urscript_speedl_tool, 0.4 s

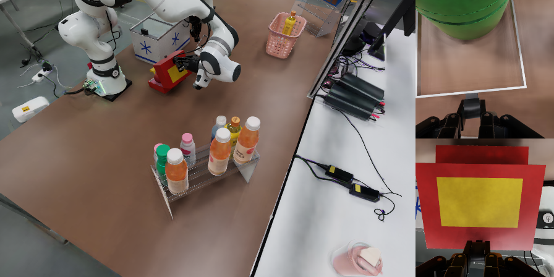R -114 676 957, -74 28 61, -63 3 -78, 19. L -27 822 1401, 11 99 -5, -36 0 -93, 21. Camera 877, 4 81 59, 100 -5 0

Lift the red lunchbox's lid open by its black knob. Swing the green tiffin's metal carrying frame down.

speedl(in_tool([0.033, -0.001, -0.051, 0.00, -0.09, -0.01]), a=5) # right
rq_move(255) # right
speedl(in_tool([0.000, -0.001, -0.004, 0.00, -0.02, -0.01]), a=5) # left
rq_move(122) # left
